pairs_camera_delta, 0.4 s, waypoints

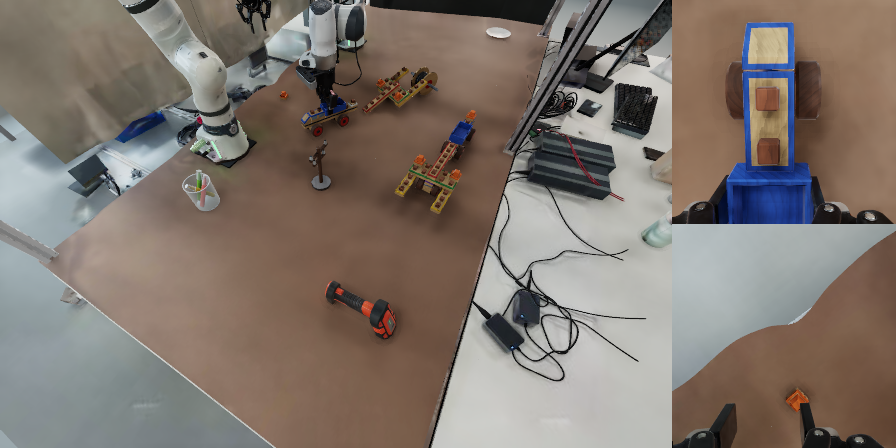R -324 -820 1168, 1 56 83, 89 -38 25, 48. L -38 -473 1140, 2 55 83, -51 -71 48, 53. Camera 765, -2 -56 -83

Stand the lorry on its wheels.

R: position x=+0 y=+0 z=+0 grip=-1 | L: position x=+1 y=+2 z=+4 rotation rx=+0.0 ry=+0.0 rz=-0.1 grip=-41
